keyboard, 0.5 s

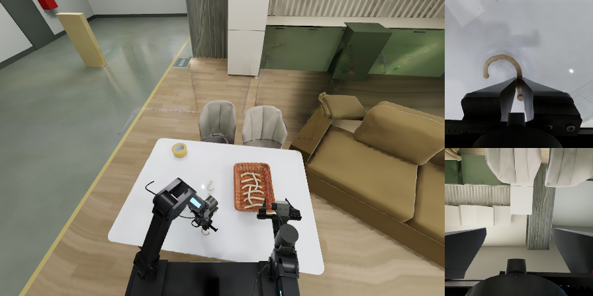R 221 730 334, 8 13 99, -100 3 8, 86. L -115 1017 322, -1 100 -2, -79 1 62, 7. Camera 1052, -1 75 66, 100 1 0

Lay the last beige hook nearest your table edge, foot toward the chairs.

L> f9 w1 x7
